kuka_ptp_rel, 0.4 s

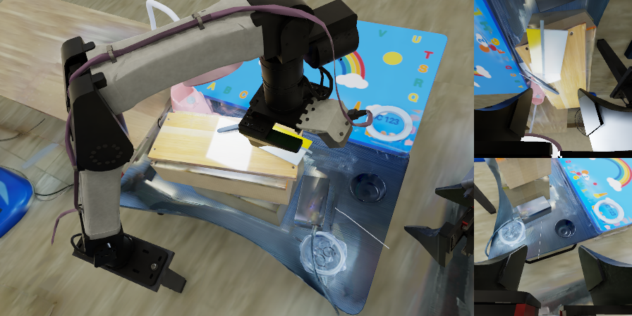R joints -31 101 43 -57 -71 -116, 248 -251 155, 38 88 -30, 92 -39 0, 86. L joints -44 119 115 -88 0 54, 284 38 253, -2 3 -100, -99 15 2, 75. Camera -34 -135 761, 40 34 -85, 37 -91 -19

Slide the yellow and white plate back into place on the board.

R: GRIP(87.0)
L: PTP_REL {A1 -0.12, A2 0.17, A3 0.28, A4 -0.04, A5 -0.04, A6 -0.25}
L: GRIP(75.5)
